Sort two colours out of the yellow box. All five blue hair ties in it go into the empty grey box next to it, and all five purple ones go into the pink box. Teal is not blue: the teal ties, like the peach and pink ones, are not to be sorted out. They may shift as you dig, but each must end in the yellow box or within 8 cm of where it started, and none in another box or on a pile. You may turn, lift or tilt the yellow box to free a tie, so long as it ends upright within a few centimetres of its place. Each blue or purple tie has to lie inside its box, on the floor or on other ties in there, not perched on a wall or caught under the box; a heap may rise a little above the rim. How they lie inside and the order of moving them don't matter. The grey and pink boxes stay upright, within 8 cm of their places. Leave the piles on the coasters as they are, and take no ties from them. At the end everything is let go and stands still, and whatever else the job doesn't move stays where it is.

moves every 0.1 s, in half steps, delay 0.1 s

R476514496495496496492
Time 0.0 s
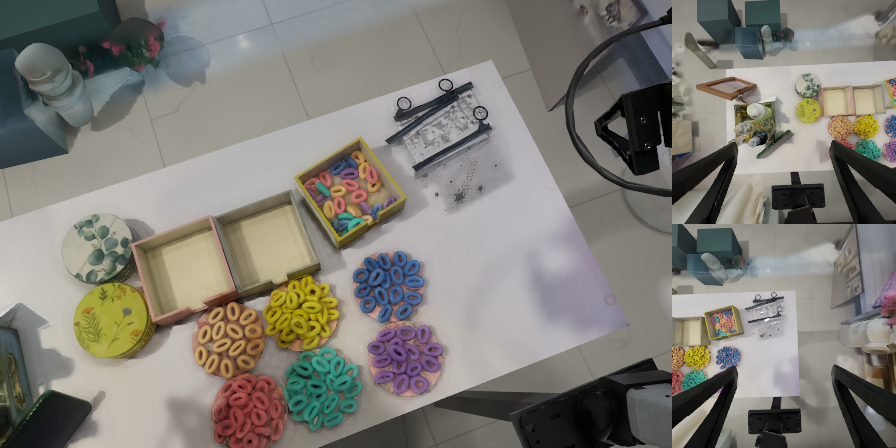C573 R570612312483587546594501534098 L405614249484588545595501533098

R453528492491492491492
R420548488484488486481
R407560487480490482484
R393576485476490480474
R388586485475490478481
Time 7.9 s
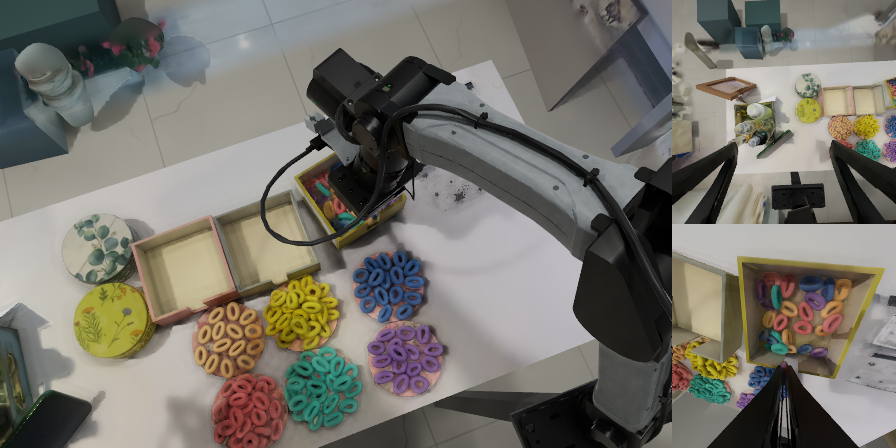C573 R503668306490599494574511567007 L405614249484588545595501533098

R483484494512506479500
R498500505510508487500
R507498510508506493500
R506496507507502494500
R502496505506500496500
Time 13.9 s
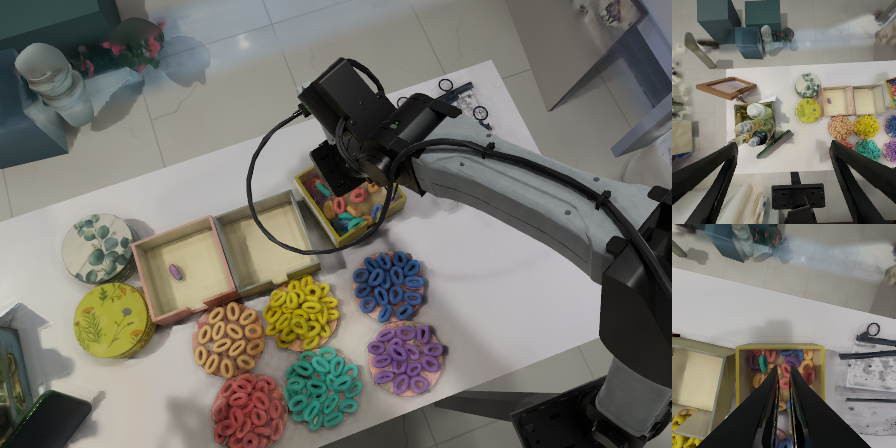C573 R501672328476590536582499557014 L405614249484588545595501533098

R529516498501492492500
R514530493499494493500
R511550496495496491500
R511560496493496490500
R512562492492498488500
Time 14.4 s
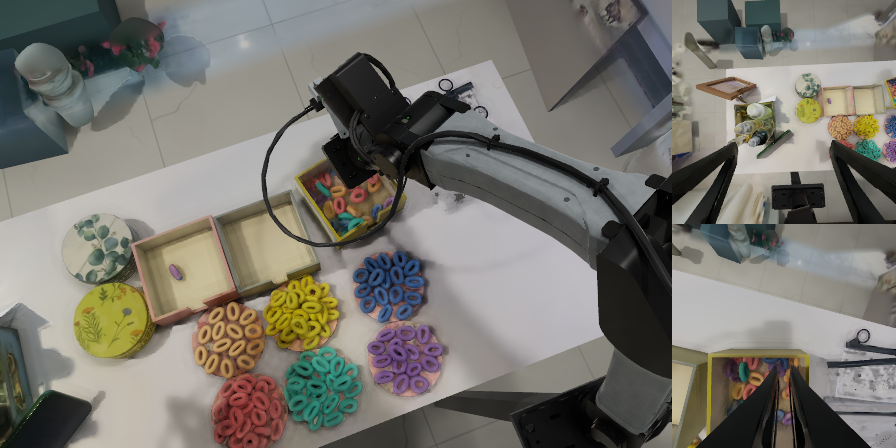C573 R502677330477591536581496559014 L405614249484588545595501533098

R510538492495498491500
R510520492496498494500
R510510493
R510508493
R510508493
R510508493
R508508493
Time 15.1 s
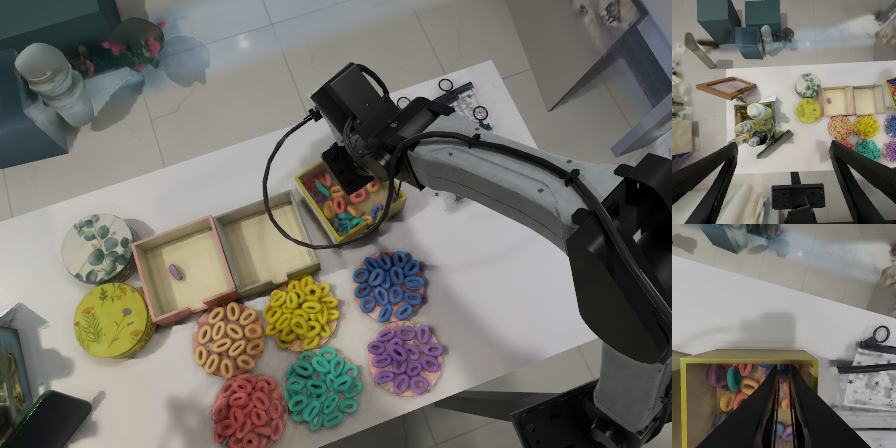C573 R503681330479592534580496560014 L405614249484588545595501533098

R508508493
R508508493
R507506494
R505502498
hold
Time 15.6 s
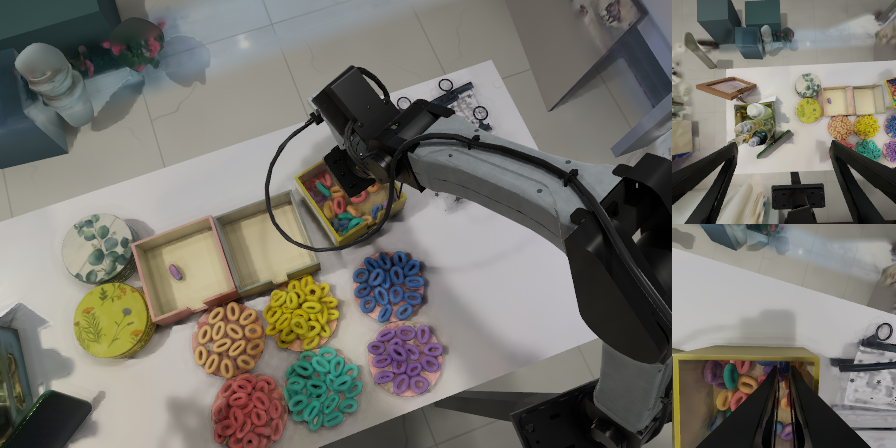C573 R504682329480592533580495560014 L405614249484588545595501533098

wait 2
R498502504502492496500
R495506506503484493500
R495510506502486495500
R494512508502492496500
R493510510
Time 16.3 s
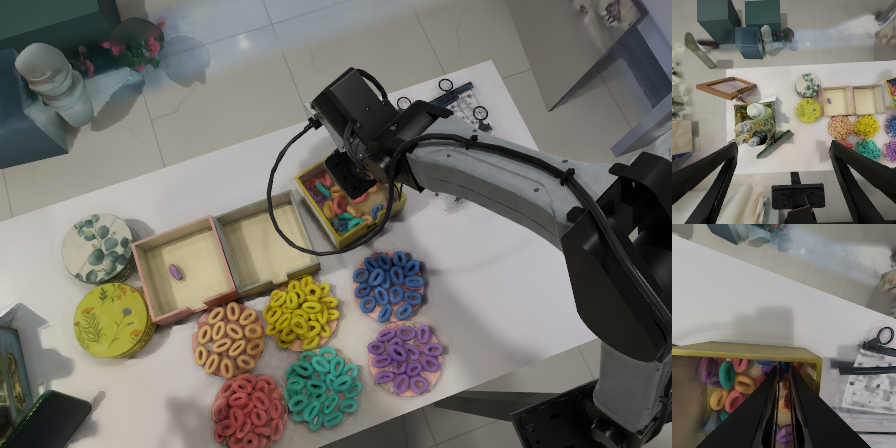C573 R504684329481593533576492565014 L405614249484588545595501533098

R491506511
R491502511
R491500511
R491498511
R491498511
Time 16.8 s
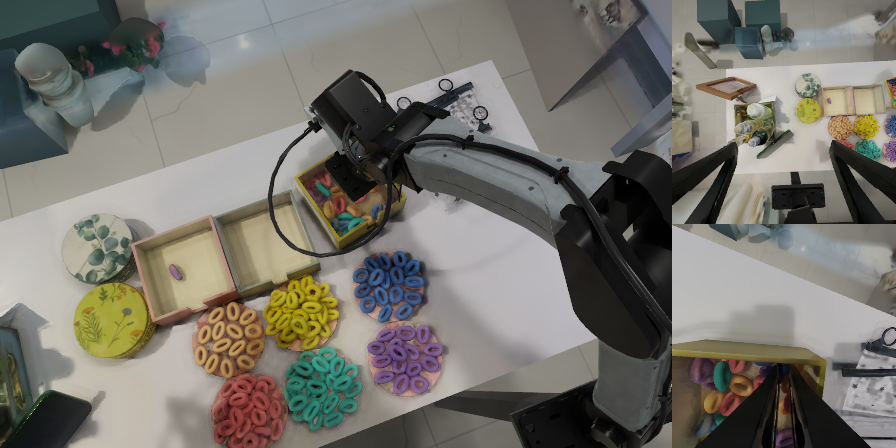C573 R504685329482593532575492565014 L405614249484588545595501533098

R491498511
R491498511
R491498509
R495498506
R497498503
hold
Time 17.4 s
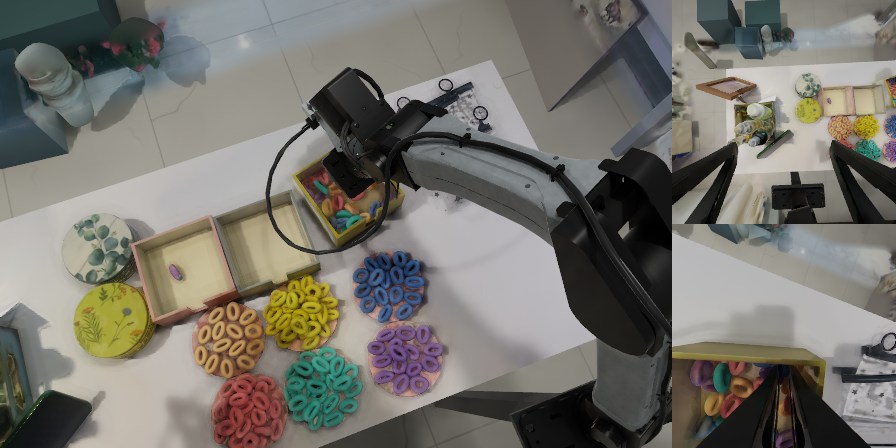C573 R503685330481592533575492565014 L405614249484588545595501533098

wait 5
R497486501
R497474503503500503500
R497476501
R502482496
R502484496
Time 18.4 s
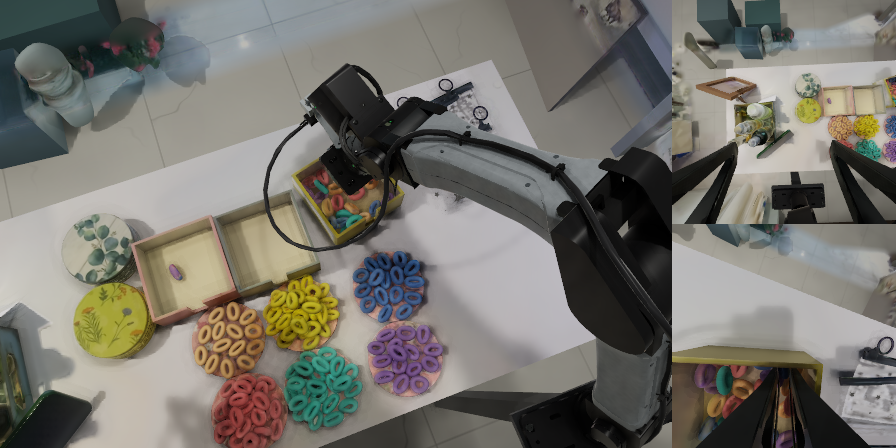C573 R502684331480592534576492565014 L405614249484588545595501533098

R502484496
R502484496
R502482496
R502484496
R502484496
R499484497
R501486498
R501492498
hold
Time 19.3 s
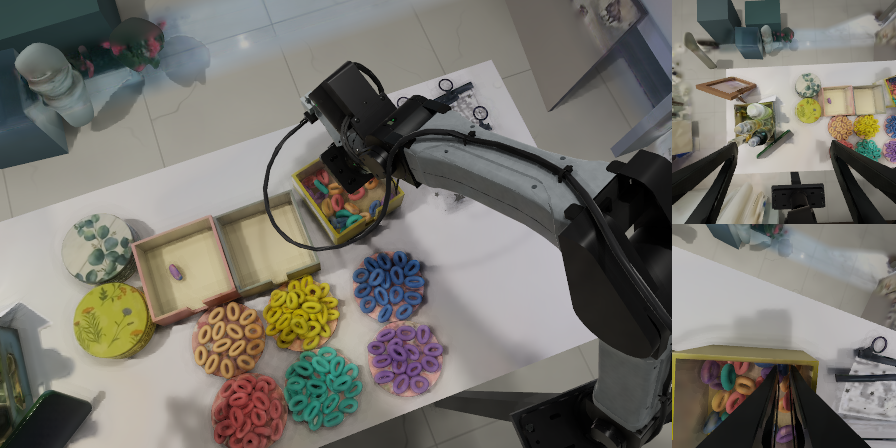C573 R502681331480591535576492565014 L405614249484588545595501533098

R502504496
R502504496
R501504498
R501504498
R501504498
R501504498
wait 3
R499504493501496498500
R497506488500490496500
R498504490502492496500
R496500494501494498500
R498500495
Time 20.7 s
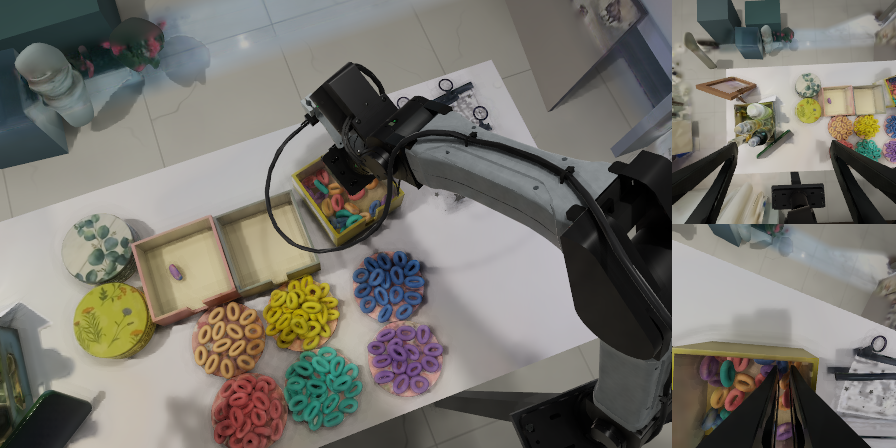C573 R503682330480592534574491566014 L405614249484588545595501533098

R495498496
R494504499
R491510500
R490514502499496497500
R489518504
R489520504
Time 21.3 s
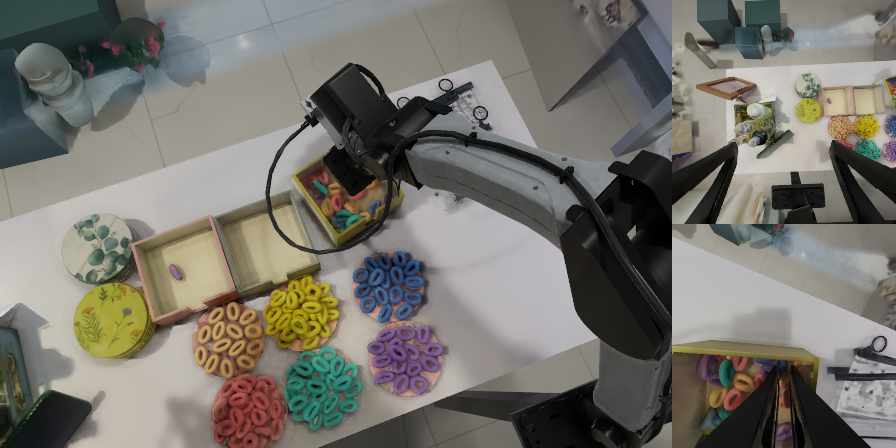C573 R503682330480592534574491567014 L405614249484588545595501533098

R487522505
R487522505
R489522506
R489522506
R489520506
R487520505
R487520505
R489516504
R490506502
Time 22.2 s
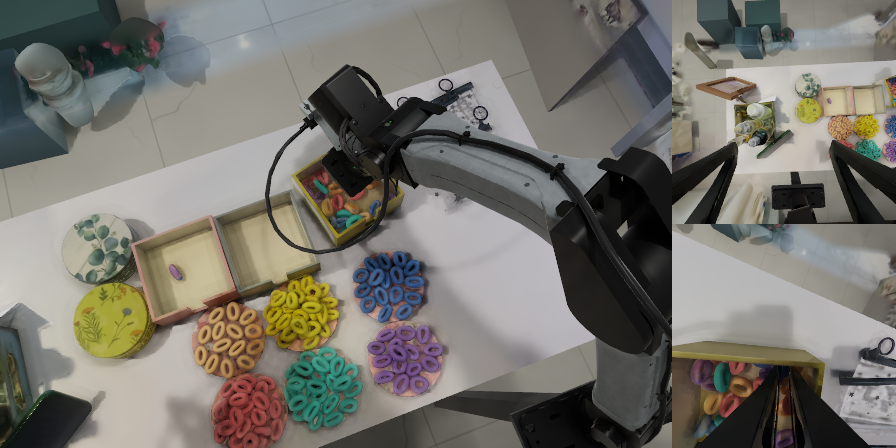C573 R503685331481592533573491567014 L405614249484588545595501533098

R493502501
R496502500
hold
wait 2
R498502499498500499495
R500502500498500499495
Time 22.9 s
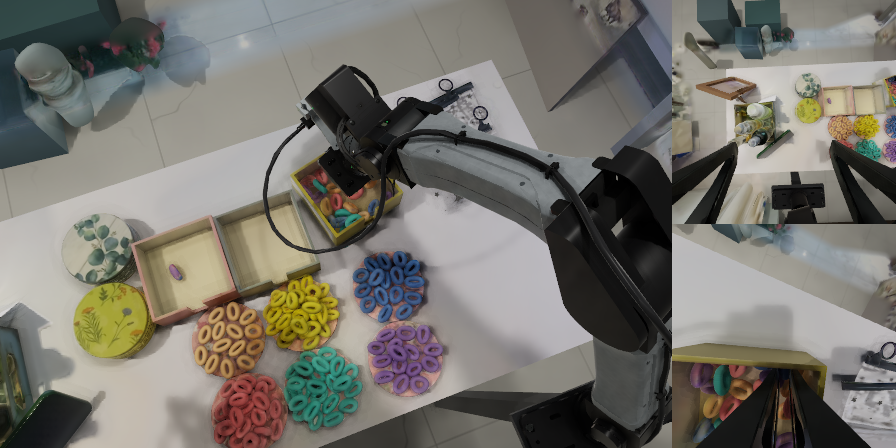C573 R501685331481592534573491568010 L405614249484588545595501533098

R501502498498502499495
R503502497498502499495
R503492499502502501495
R500480500503502503495
R504468495505500504495
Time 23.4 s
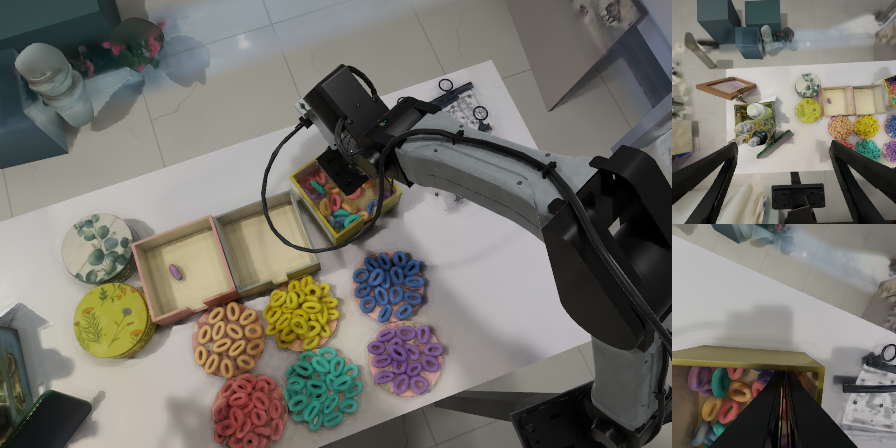C573 R501685331481592534573491568005 L405614249484588545595501533098

R506456492504500506500
R507436479505502509507
R508418468508504512500
R493416442488526508500
R481426419465550504500
R462436419459568503500
R448446431461578504500
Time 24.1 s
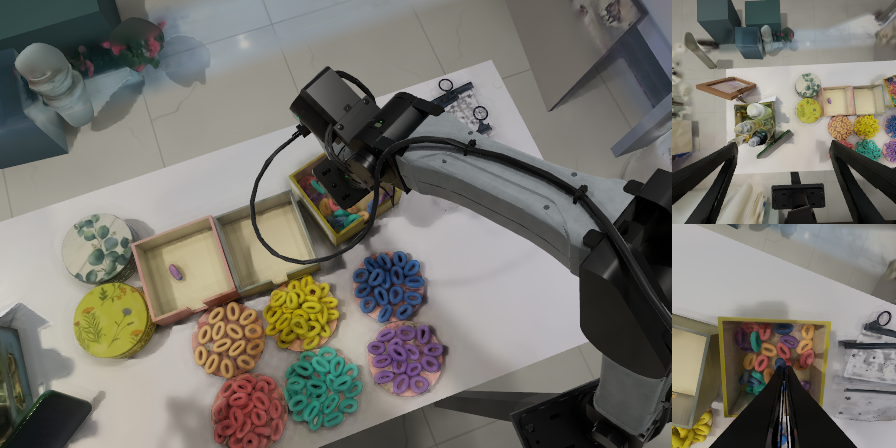C573 R499671318488597523581496559006 L405614249484588545595501533098

R457472435461578498500
R463484442464574497500
R469484453473564497500
R473482462479556497500
R483488479489540500500
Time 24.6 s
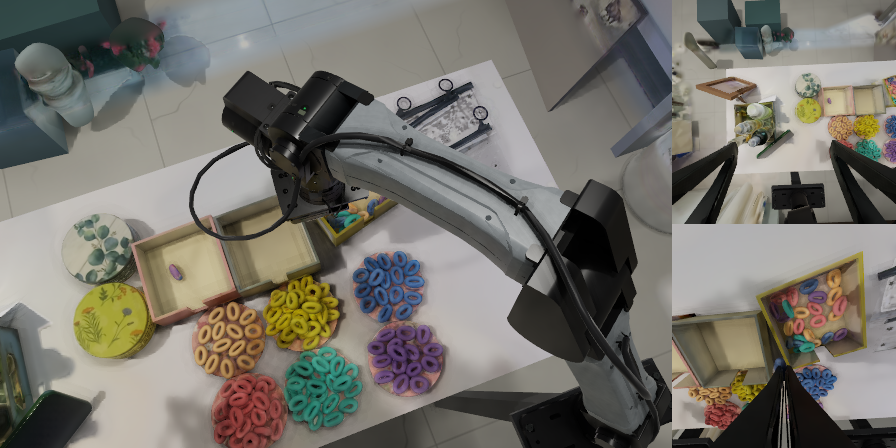C573 R492667305500600503597499524006 L405614249484588545595501533098

R491494491495526502500
R499496497497516501500
R503496499497510501500
R504496500498508499500
R504498500498506499500
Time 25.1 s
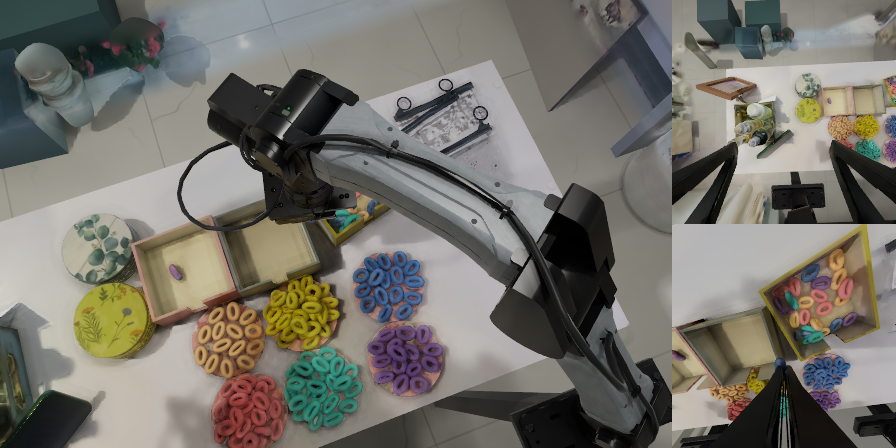C573 R490666304500600501599500515006 L405614249484588545595501533098

R504498502
hold
R504498502
R504498502
R503498503
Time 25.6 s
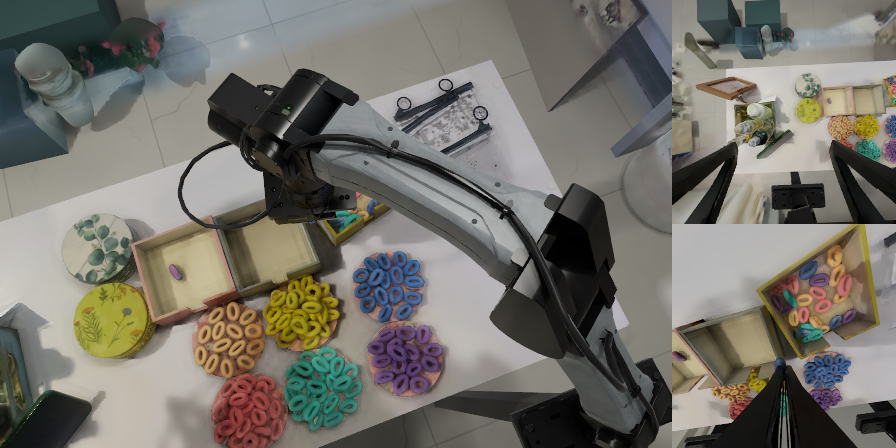C573 R491666304500600501599500513006 L405614249484588545595501533098

hold
R476496496502490505500
R449496490506480511500
R414496481510466518500
R385500468513452519500
R387528469512454517500
R405556477509462513500
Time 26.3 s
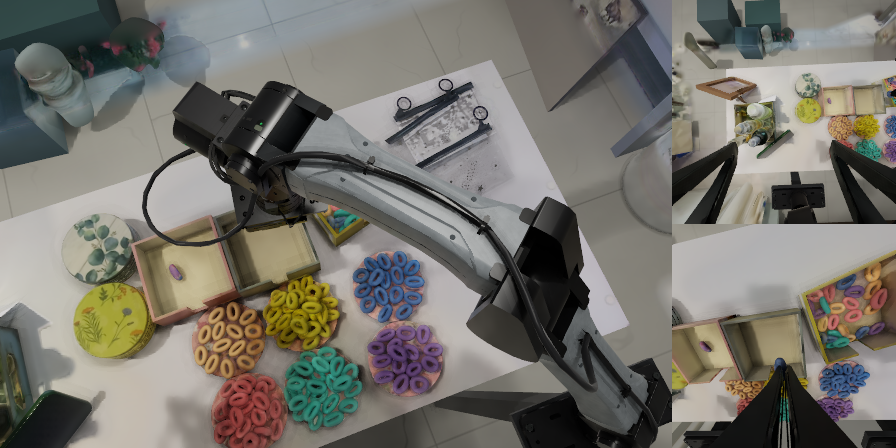C573 R475665301489599506595509530006 L405614249484588545595501533098

R448576490506476505500
R474578499504486502500
R497568497500490496500
R503562493499492493500
R503546493500492496514
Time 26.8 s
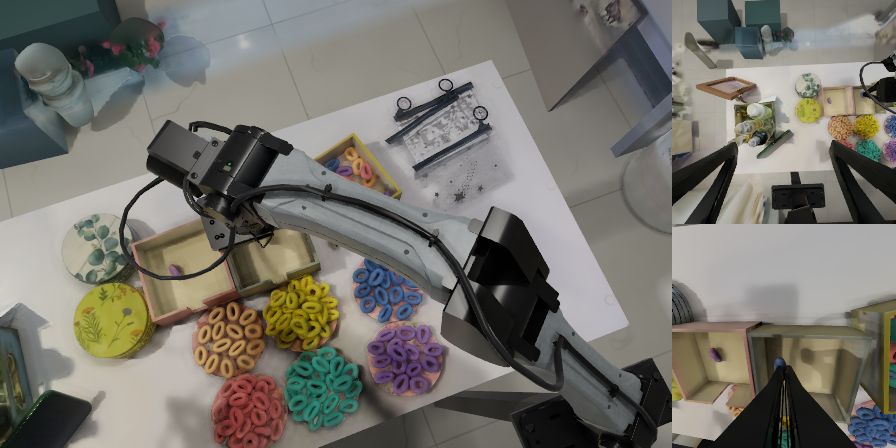C573 R467677301484598507592513537006 L405614249484588545595501533098

R506532492500494496513
R506522492500494496507
R503514493500494496500
R503514493499494497500
R502514495499494497500
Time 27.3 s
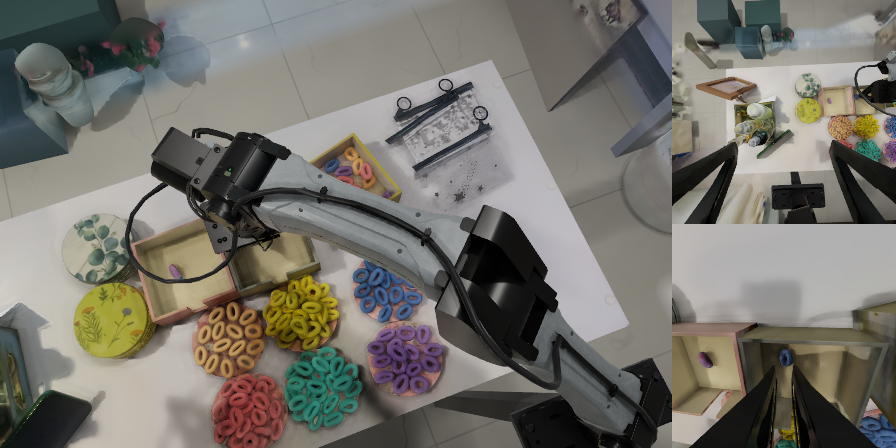C573 R467680301484599507592512538018 L405614249484588545595501533098

R503514493500494496500
R501508494
R501508494
R502506496
hold
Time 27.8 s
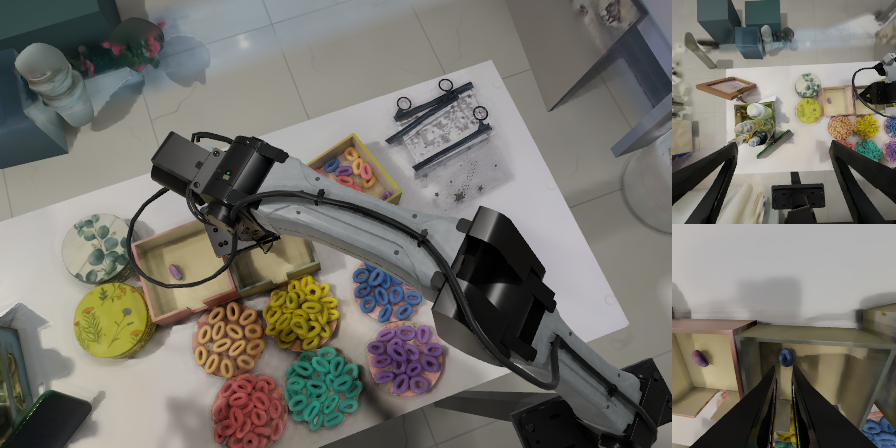C573 R467681300485599506591511540018 L405614249484588545595501533098

hold
hold
R504480500
R504460500
R512424508503500503500
R509392519507498510500
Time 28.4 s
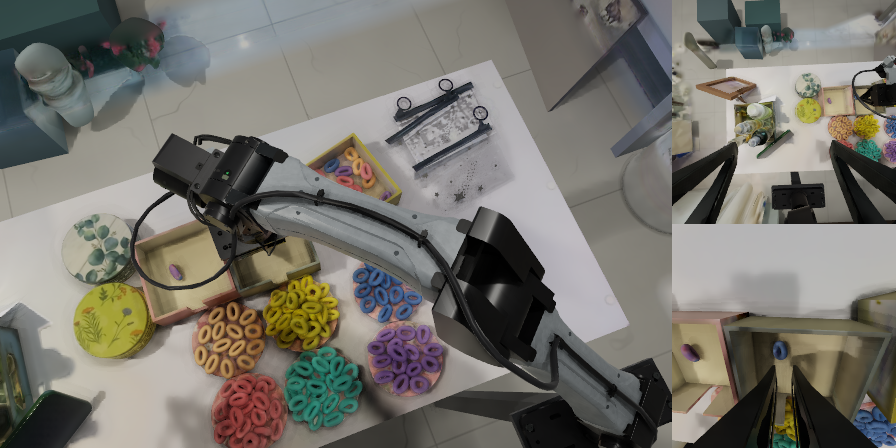C573 R470680299489599504591508540018 L405614249484588545595501533098

R545402551520490518512
R570412584535480529512
R611430605543474526506
R626442609548472520500
R619460597549470513500
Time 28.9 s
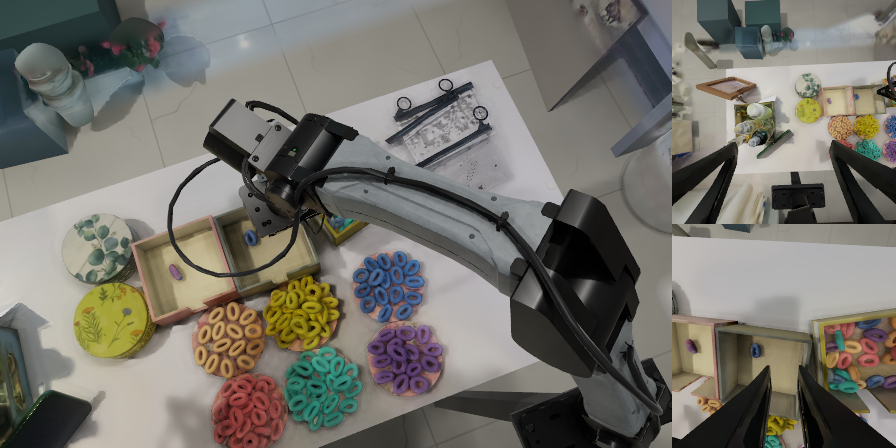C573 R484673312474595519585513551029 L405614249484588545595501533098

R608472586547468508500
R575490567534474502500
R545506551522482499500
R520496533513488501500
R507486519508492501500
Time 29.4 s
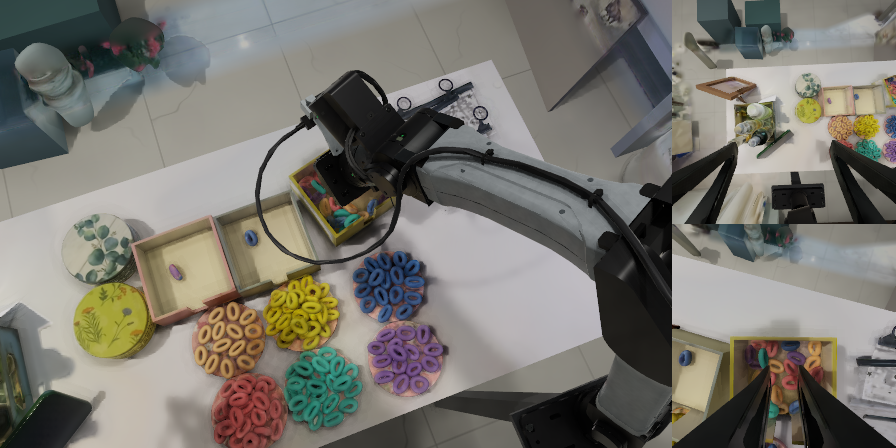C573 R499677324469590532577504563029 L405614249484588545595501533098

R503486512505496502500
R502490514505498504500
R499508517503500503500
R495528520500502500500
R496536518
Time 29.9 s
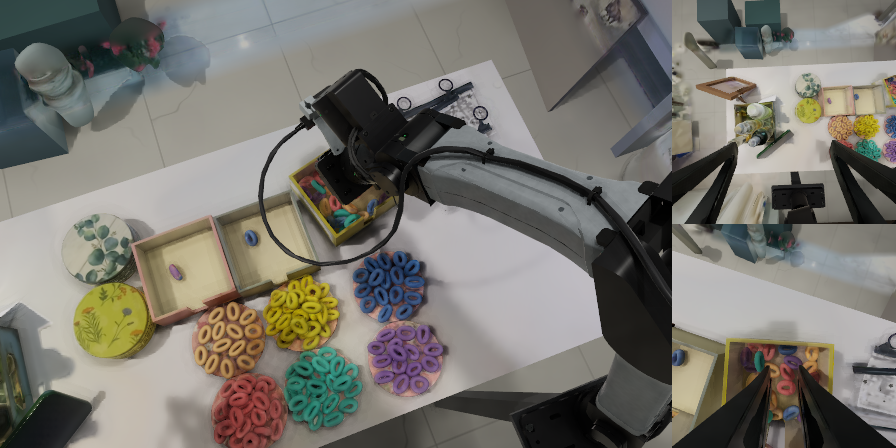C573 R498679325469589532575503566029 L405614249484588545595501533098

R498530519
R495502520
R497490516
R500486515
R500488515
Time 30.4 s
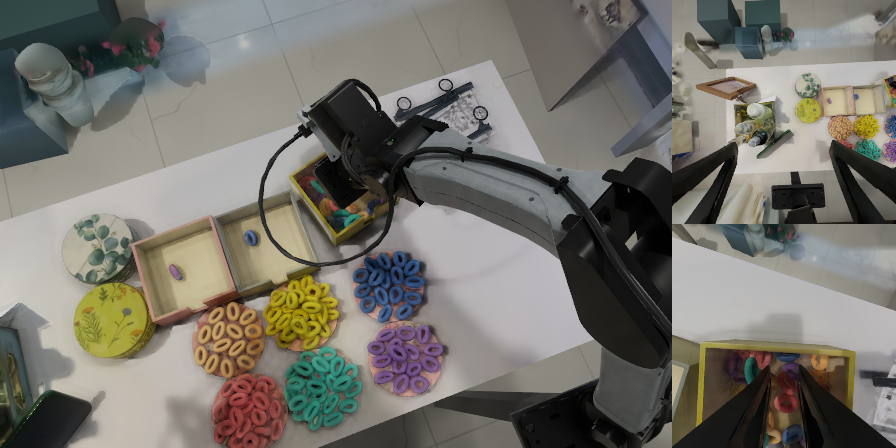C573 R498684326470590531575503566029 L405614249484588545595501533098

R500488515
R500488515
R500488511
R499488508
R496490505
R496490505
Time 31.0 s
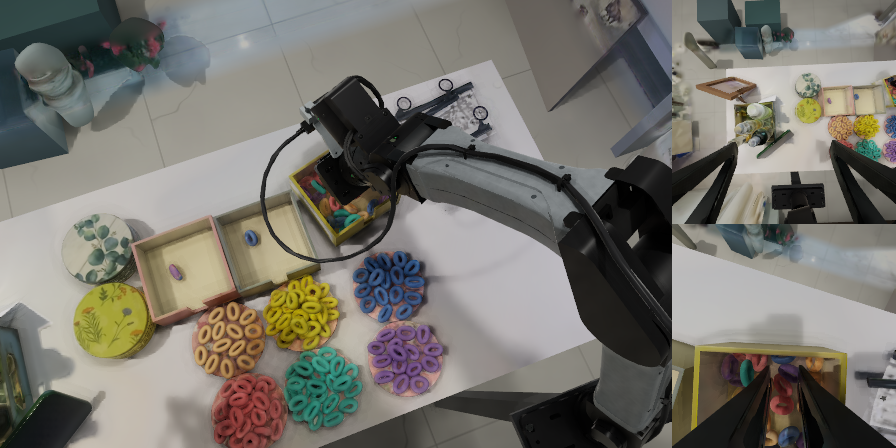C573 R498684327470590532576503565029 L405614249484588545595501533098

R496490505
R497490503
R497490503
R497490503
R497490503
R497490503
R497492503
R497492503
R497494501
R497494501
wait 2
R497502501499498497500
R494508504499494497500
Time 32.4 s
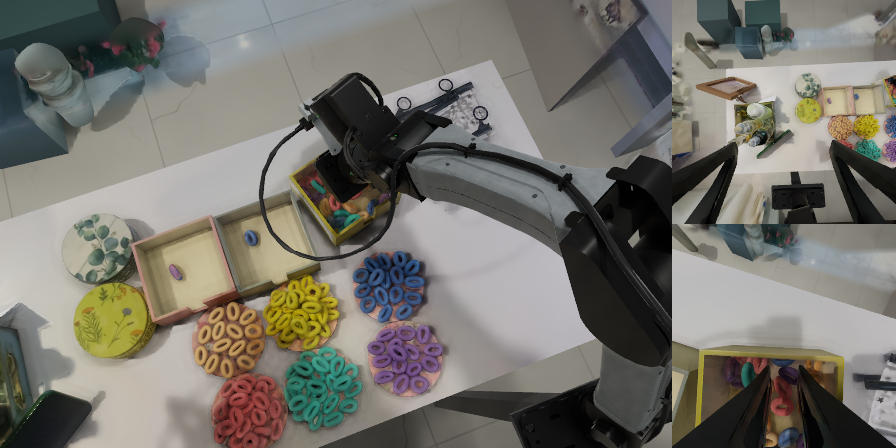C573 R497683328469589532576503565029 L405614249484588545595501533098

R496514505500494496500
R500526500496494494500
R503534497494496493500
R503538499494498493500
R503540497495498491500
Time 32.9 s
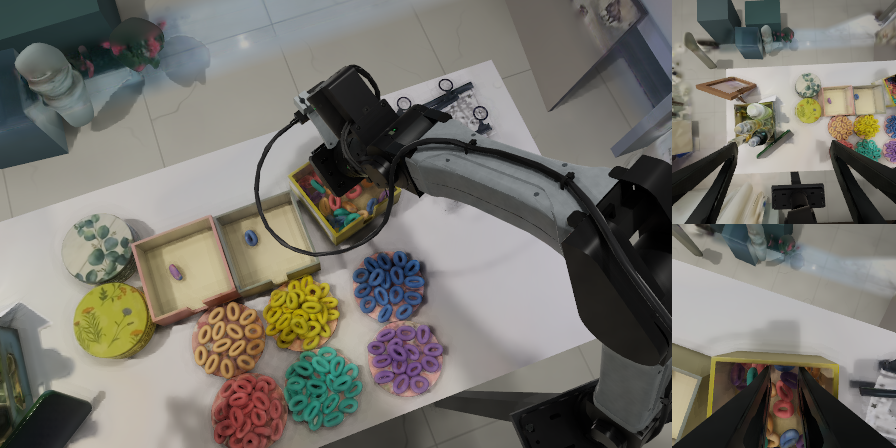C573 R496681329467588533575503566029 L405614249484588545595501533098

R503540497495498491500
R506536496495498491500
R506534496495498491500
R506532496495498491500
R506532496495498491500
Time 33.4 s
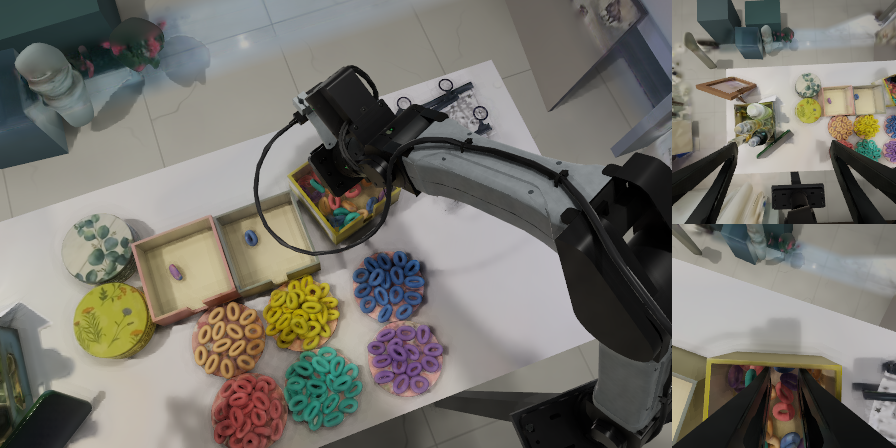C573 R495682330468589533575503566029 L405614249484588545595501533098

R507528494496498494500
R506518496
R503510497
R503508497
R503508497
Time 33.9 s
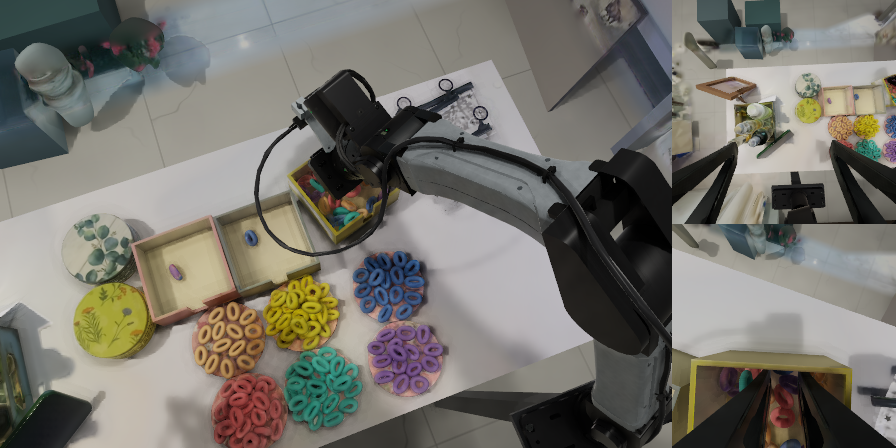C573 R496685329469590531574502567029 L405614249484588545595501533098

R503506497
R503506497
R503504497
R503506497
R503506497
R503504497
R503502499
hold
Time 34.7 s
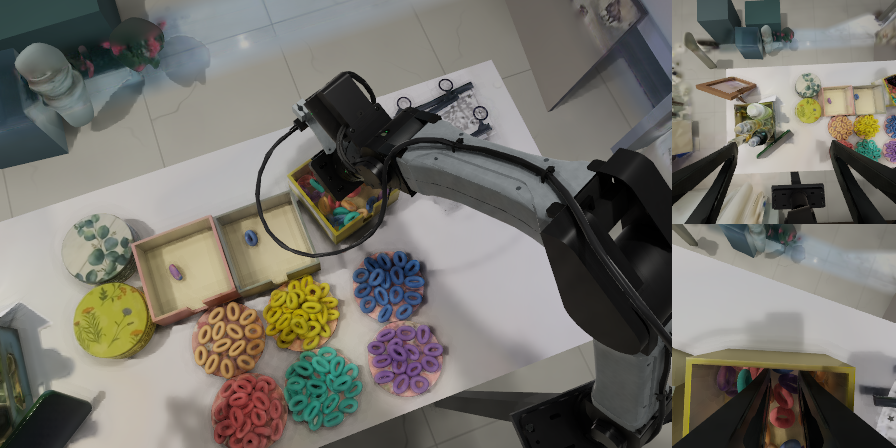C573 R496686329470590531574502567029 L405614249484588545595501533098

hold
R499502502
R498502504
R500504504
R498504505
R498500505
R497498503
R496496505
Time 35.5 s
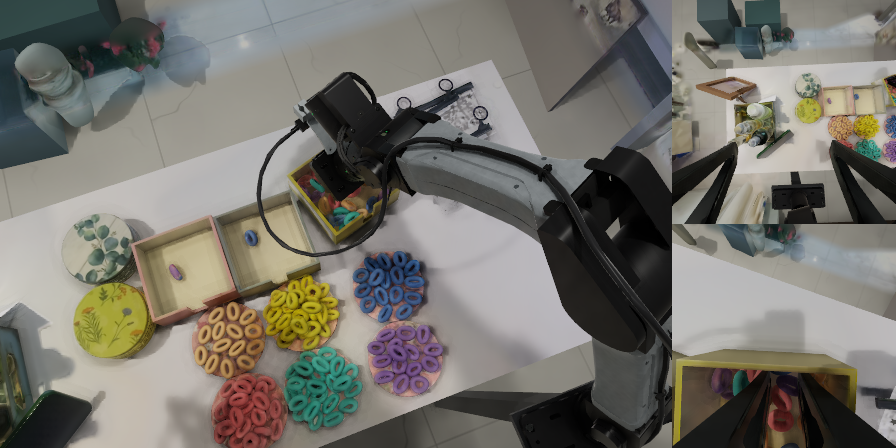C573 R496687329470590531574502567029 L405614249484588545595501533098

R497496503
R496496505
R496496505
R496496505
R497496503
R496496505
R497496503
R497496503
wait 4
R499498502500502500495
R500498500500502500495
R500500500500502500494
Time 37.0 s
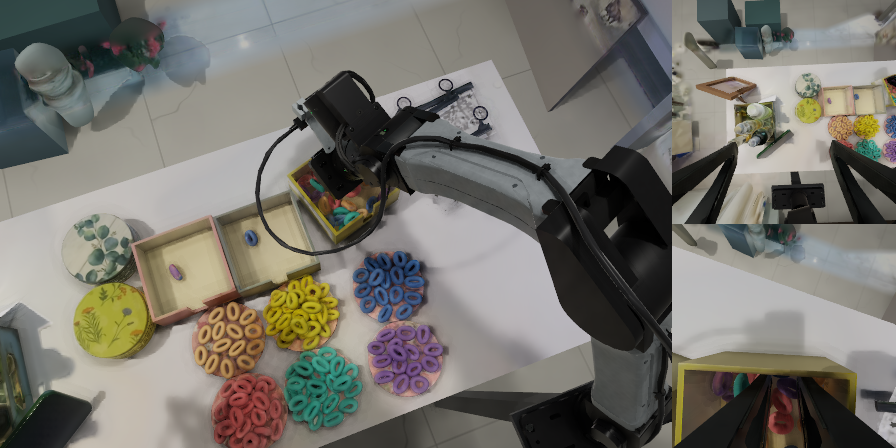C573 R496686330470590531574502567026 L405614249484588545595501533098

R501500498498502499494
R500490500500502500495
R497480501503500503495
R501468498505500504507
R506456492506500507500
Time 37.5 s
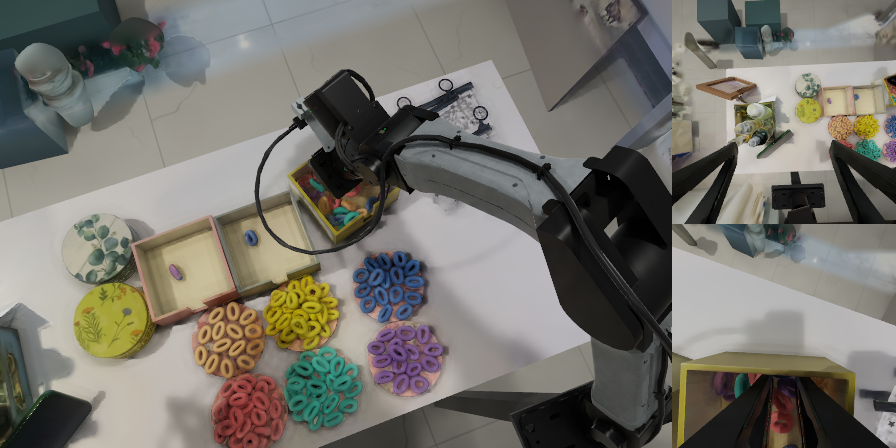C573 R496686330470590531574502567024 L405614249484588545595501533098

R509434484508500510500
R511414474512500512500
R501412450491520505500
R491424428468540494500
R467434417457558489500
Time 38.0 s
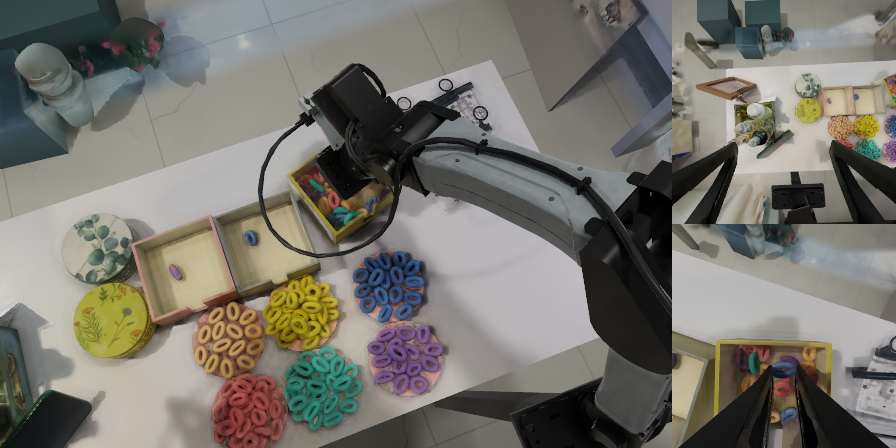C573 R499676322475594525578504562024 L405614249484588545595501533098

R449440424458570490500
R456468432463572485500
R465486436467570481500
R470488449474560484500
R471488458482552487500
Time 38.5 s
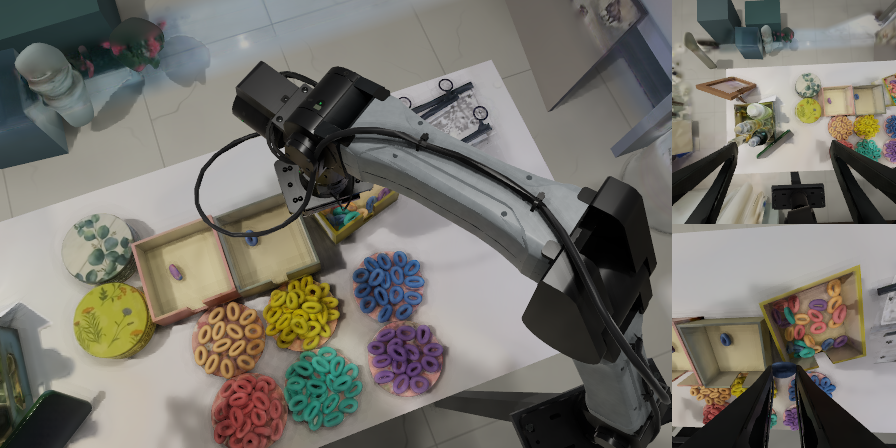C573 R492666308497600505596502527024 L405614249484588545595501533098

R479492473489536495500
R486498483496522500500
R495500487496512498500
R497500488498506499500
R496502489
